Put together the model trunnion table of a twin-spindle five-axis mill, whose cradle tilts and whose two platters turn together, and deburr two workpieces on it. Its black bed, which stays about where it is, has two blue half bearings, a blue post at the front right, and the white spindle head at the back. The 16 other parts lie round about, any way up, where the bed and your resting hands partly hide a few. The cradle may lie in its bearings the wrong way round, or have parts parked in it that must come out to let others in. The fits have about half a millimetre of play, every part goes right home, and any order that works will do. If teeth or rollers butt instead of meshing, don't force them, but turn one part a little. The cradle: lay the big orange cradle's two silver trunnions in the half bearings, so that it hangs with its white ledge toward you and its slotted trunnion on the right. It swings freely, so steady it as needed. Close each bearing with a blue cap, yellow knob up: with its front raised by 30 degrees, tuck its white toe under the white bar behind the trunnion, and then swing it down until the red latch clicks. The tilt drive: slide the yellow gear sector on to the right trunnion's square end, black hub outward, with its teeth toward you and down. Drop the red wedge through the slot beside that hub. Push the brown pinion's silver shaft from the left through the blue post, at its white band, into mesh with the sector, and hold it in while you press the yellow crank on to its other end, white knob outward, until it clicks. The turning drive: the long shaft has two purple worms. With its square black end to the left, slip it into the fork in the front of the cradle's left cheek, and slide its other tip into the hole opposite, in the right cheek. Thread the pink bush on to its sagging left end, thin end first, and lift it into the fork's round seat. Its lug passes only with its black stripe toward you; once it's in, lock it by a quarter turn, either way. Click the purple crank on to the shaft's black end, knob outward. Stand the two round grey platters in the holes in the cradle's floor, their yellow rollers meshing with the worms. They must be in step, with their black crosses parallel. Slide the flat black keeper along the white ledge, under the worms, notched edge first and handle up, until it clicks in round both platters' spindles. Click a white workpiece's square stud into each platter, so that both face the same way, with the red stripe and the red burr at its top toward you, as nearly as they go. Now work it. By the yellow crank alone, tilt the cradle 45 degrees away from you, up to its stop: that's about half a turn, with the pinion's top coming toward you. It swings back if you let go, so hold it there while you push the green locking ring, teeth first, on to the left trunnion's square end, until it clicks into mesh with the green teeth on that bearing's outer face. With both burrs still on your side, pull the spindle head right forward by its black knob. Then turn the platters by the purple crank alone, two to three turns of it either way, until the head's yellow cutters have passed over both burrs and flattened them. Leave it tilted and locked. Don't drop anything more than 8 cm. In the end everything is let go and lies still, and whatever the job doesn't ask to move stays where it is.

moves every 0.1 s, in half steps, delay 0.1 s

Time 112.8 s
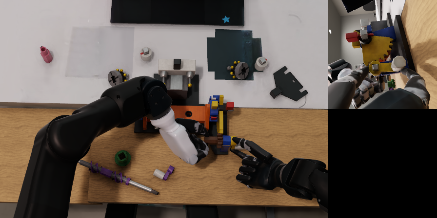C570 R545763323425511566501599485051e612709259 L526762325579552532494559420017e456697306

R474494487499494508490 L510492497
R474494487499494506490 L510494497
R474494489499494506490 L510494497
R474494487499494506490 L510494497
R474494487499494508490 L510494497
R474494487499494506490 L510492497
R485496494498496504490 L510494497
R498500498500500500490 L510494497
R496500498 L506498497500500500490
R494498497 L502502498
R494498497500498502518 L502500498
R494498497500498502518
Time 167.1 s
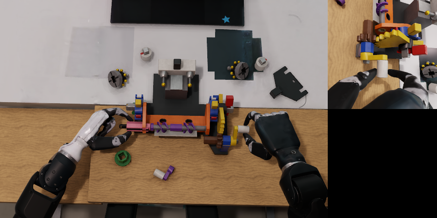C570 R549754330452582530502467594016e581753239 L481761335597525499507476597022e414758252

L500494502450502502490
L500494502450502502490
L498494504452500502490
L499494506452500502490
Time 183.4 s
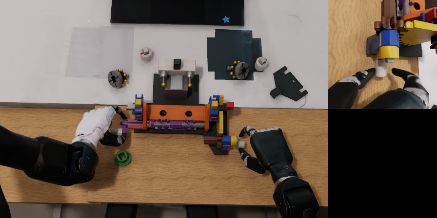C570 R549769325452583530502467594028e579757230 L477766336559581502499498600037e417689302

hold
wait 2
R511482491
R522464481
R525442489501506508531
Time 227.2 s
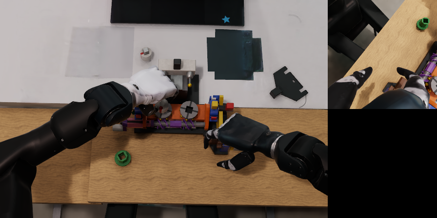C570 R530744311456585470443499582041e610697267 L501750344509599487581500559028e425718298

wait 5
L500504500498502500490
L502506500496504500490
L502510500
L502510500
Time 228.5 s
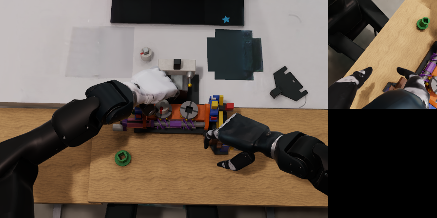C570 R530744311456585470443499582041e610697267 L502751344508598485582502557028e426718298

L500510500
L498508500
L500504498
L500504498
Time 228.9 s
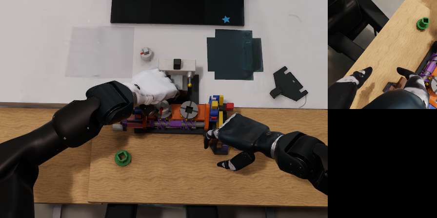C570 R530744311456585470443499582041e610697267 L502752344508598485582502557028e426719298

L500504498
L498506500
L498504500
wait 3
L500504500498502500490
L500508502498502498490
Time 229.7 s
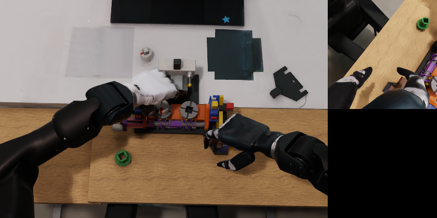C570 R530744311456585470443499582041e610697267 L502753344509598485582502557028e426719298

L500506502
hold
hold
hold
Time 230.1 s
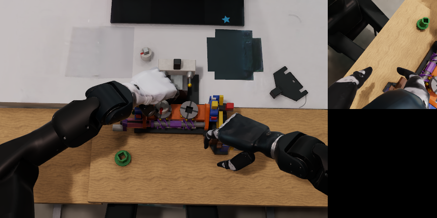C570 R530744311456585470443499582041e610697267 L502753344509598485583501556028e426719298

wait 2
L498506498498500502490
L496512497496498502490
L496512497
L496514497497498504490
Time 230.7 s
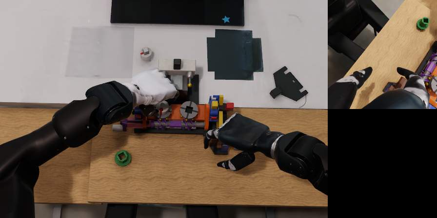C570 R530744311456585470443499582041e610697267 L502754344509598484582502557028e426720298

L494518497495498507490
L491520495495498507490
L491520495495498507490
L491520495497498506490
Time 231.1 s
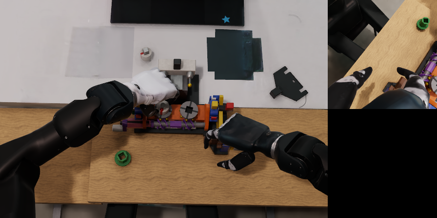C570 R530744311456585470443499582041e610697267 L502754344509598483582502557028e427720298

L491520495497498506490
L491518493495498505490
L491518493495500505490
L491520495497500506490
L491518495497498506490
L491518493497498506490
L496510497498500504490
L498502498498500502490
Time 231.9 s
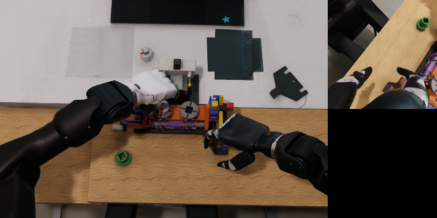C570 R530744311456585470443499582041e610697267 L502754344509598483582502558028e427720298

L498502498498500502523
L498504498498500502523
L498502498500500502512
L502498500500500500505
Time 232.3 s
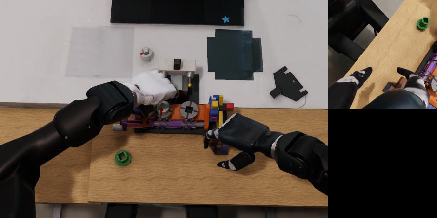C570 R530744311457585470443499582041e610697267 L501755344508598482582504558039e427720298

hold
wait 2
L497472506
L491448511498502498500
L482438536499484488500
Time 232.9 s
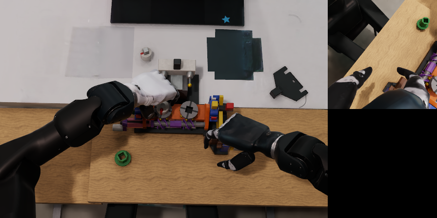C570 R530744311457585470443499582041e610697267 L501754343508598480582505557040e427719298

L473438562499464478500
L462458583494442465505
L457470594490428453505
L451508595488424451505
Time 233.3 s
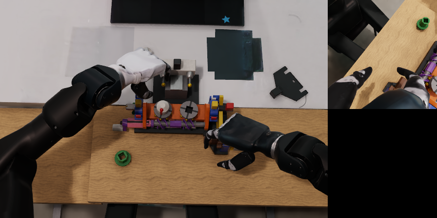C570 R530744311457585470443499582041e610697267 L497743356531594483563493577041e426718298

L455536590488426453505
L463576579487432455500e556582467
L467600575487434457500e577578467
L470616570485436458500
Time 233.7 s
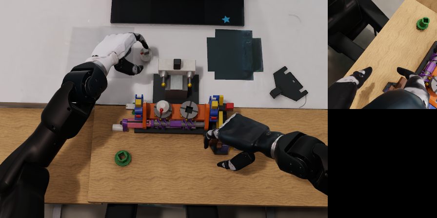C570 R530744311457585470443499582041e610697267 L488748375563577503514485598043e432729294

L476616567487440459500
L503586544491462473500
L526560519493484489500
L528512513
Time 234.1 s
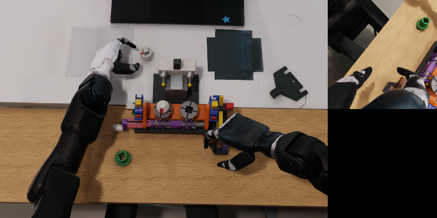C570 R530744311457585470443499582041e610697267 L483770386574564521478493597043e446735291

L513494508
L501490506
L497494504
L497496504
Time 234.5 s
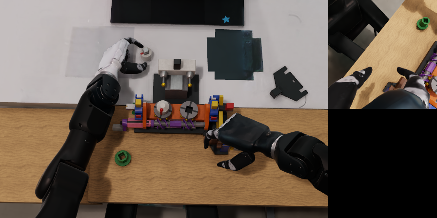C570 R530744311457585470443499582041e610697267 L487770387575563521478493597043e450733292

L497496504
L498496504
L500496502
hold
hold
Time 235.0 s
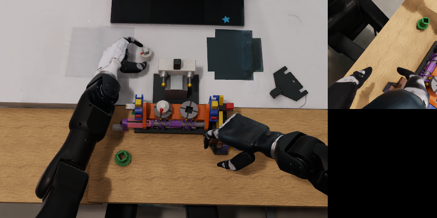C570 R530744311457585470443499582041e610697267 L487770387575563522478493597043e450732293

hold
L506504503
L515508508
L515506510
L519502508
L511498507502502500466
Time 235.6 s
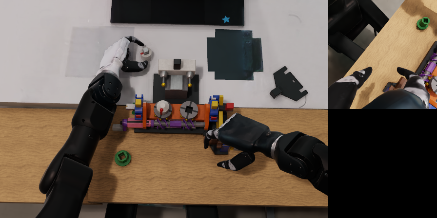C570 R530744311457585470443499582042e610697267 L487771389575563522477493597043e453729295

L506498503502502500466
L504498500500500500484
L504498500500500500488
L504500500500500500488
